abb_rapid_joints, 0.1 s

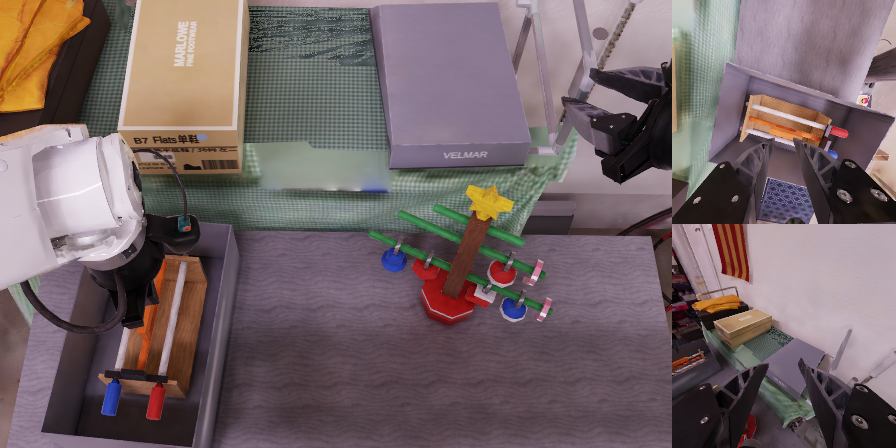R joints -45 7 60 -118 88 37 21, 449 -236 290, 69 54 -47, 64 -77 6, 45. L joints -62 -48 73 -121 -70 41 -38, 334 225 74, 3 -1 -100, -97 -22 -3, 31. Camera 24 3 876, 44 0 -90, 1 -100 0
T_ROB_R: MoveAbsJ [-44.7,7.3,60.4,-117.6,88.0,37.1,20.9], vmax, fine, tool0;
T_ROB_R: g_MoveTo 45.0;
T_ROB_L: MoveAbsJ [-62.1,-48.1,72.6,-120.7,-70.1,40.7,-37.7], vmax, fine, tool0;
T_ROB_L: g_MoveTo 31.1;

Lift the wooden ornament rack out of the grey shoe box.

T_ROB_R: MoveAbsJ [-44.8,8.4,61.0,-117.3,84.9,39.2,26.8], vmax, fine, tool0;
T_ROB_R: g_MoveTo 44.5;
T_ROB_L: MoveAbsJ [-60.4,-49.1,71.8,-120.8,-79.4,46.0,-31.3], vmax, fine, tool0;
T_ROB_L: g_MoveTo 30.3;
